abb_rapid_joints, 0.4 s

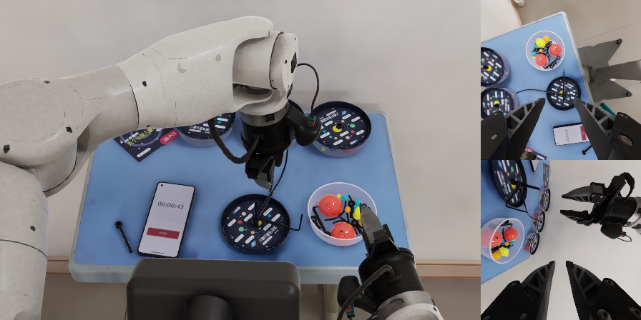R joints -128 -70 95 -129 -87 -6 0, 396 -198 173, 96 26 -6, -1 25 97, 20. L joints -7 -83 15 -64 -28 36 -72, 478 -48 159, -2 -12 -99, -96 28 -1, 49. Camera -142 -31 976, 62 3 -79, 5 -100 0
T_ROB_R: MoveAbsJ [-127.7,-70.1,94.9,-128.9,-86.8,-6.3,0.0], vmax, fine, tool0;
T_ROB_R: g_MoveTo 20.2;
T_ROB_L: MoveAbsJ [-7.5,-82.7,14.7,-63.7,-27.5,35.8,-72.2], vmax, fine, tool0;
T_ROB_L: g_MoveTo 49.1;

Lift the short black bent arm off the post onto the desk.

T_ROB_R: g_MoveTo 20.4;
T_ROB_L: MoveAbsJ [-4.8,-83.2,15.3,-62.9,-27.0,35.3,-70.0], vmax, fine, tool0;
T_ROB_L: g_MoveTo 48.4;
